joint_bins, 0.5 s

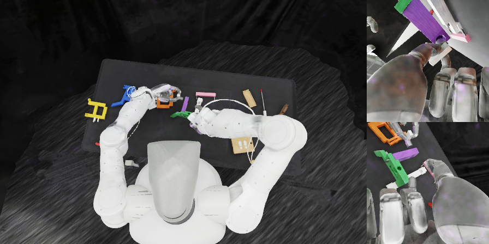R joints 127 -27 -52 116 133 -35 22, 436 -80 208, 74 48 -47, 50 8 86, 36, tips -47 -73 199, -45 -117 200, -24 -78 98, -3 -82 92, 18 -87 80. L joints 66 -18 -7 33 -59 9 36, 560 16 97, -21 -82 -53, 98 -21 -6, 9, tips -40 84 192, -41 100 192, -25 75 101, -5 78 96, 15 80 86. Camera 42 -27 1288, 30 1 -96, 2 -100 -1

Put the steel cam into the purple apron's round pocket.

128 128 128 127 123 129 127 101 128 128 128 128 128 128 128 128 128 128 128 128 128 128 128 128 128 128 128 128 128 128 0 128 128 128 128 128 128 128 128 128 128 128 128 128 128 128
